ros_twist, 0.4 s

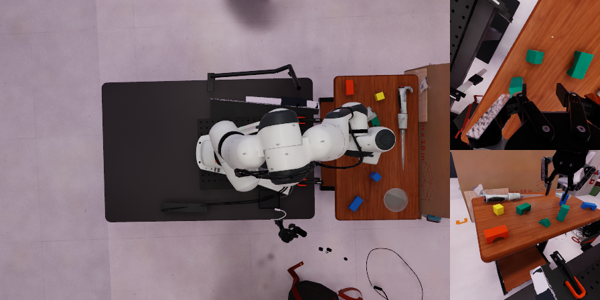R 494 67 99, 3 0 -100, 82 57 3, 54. Camera 9 69 2018, -3 -3 -100, 100 2 -3

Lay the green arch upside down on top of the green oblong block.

twist: {linear: {x: 0.066, y: 0.023, z: -0.022}, angular: {x: 0.56, y: 0.36, z: -0.19}}
gripper: {position: 0.054}
